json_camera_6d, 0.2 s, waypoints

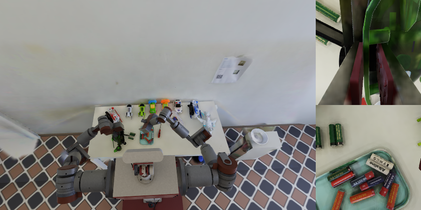R -125 168 1382, -52 23 82, 43 -77 48, 84. L -328 239 1381, 16 48 86, -96 29 2, 9. Camera 1410, 0 -52 -85
{"right": {"position": [-0.125, 0.168, 1.382], "rotation": [-0.744, -0.600, -0.295, 0.426, -0.766, 0.482], "gripper": 0.084}, "left": {"position": [-0.328, 0.239, 1.381], "rotation": [0.246, 0.826, -0.507, -0.955, 0.295, 0.016], "gripper": 0.009}}

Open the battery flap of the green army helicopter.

{"right": {"position": [-0.125, 0.168, 1.382], "rotation": [-0.743, -0.601, -0.296, 0.427, -0.765, 0.482], "gripper": 0.084}, "left": {"position": [-0.341, 0.241, 1.385], "rotation": [0.128, 0.845, -0.519, -0.958, 0.241, 0.156], "gripper": 0.000}}
